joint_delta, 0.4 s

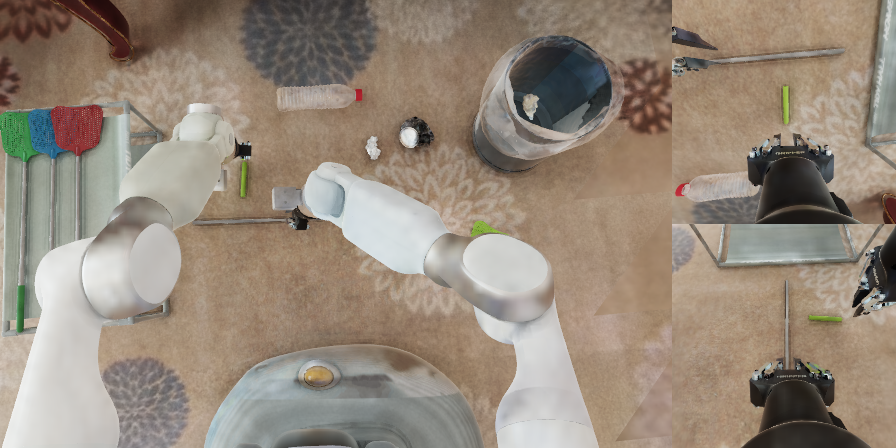R joints -2 83 -74 46 33 -19 -33, 476 66 52, 1 36 -93, 100 0 1, 20. L joints -11 -87 134 -25 13 -35 4, 636 178 60, 21 -1 -98, 7 100 0, 24. Camera 309 -32 1063, 14 -2 -99, -4 -100 1

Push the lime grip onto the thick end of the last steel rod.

R472533495420491545494499 L553494503547505508490501
